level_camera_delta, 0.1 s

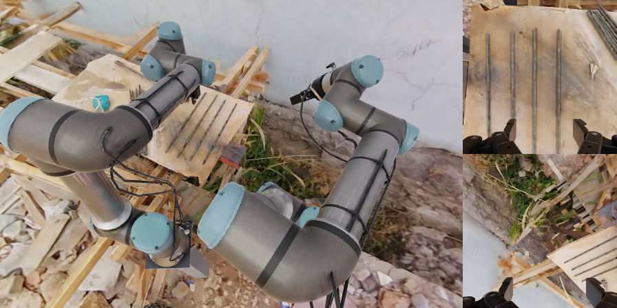R 238 662 625, -26 82 52, -90 0 -45, 87. L -208 773 725, -1 100 0, -91 -1 40, 71. Camera 965, -2 86 51, 100 2 0

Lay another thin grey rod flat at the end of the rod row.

R500500500500500500501 L505476490500500500516
